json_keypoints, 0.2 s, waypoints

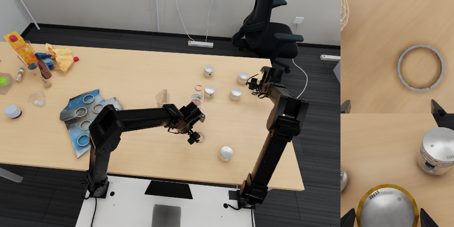R 573 -447 56, 72 -18 -67, -24 -97 0, 58. L 273 -62 46, 27 -32 -91, -76 -65 0, 72. Camera -158 1 867, 54 3 -84, 6 -100 1
{"right": {"points": [485.9, -426.0, 136.0, 582.2, -409.5, 56.1, 563.4, -485.3, 56.0]}, "left": {"points": [240.7, -24.2, 155.1, 237.6, -92.0, 45.9, 307.7, -32.3, 45.7]}}

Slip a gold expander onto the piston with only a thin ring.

{"right": {"points": [498.7, -428.7, 140.6, 584.2, -416.3, 51.1, 568.4, -480.1, 51.3]}, "left": {"points": [246.8, 14.9, 158.9, 249.3, -53.1, 49.8, 315.3, 11.5, 50.1]}}
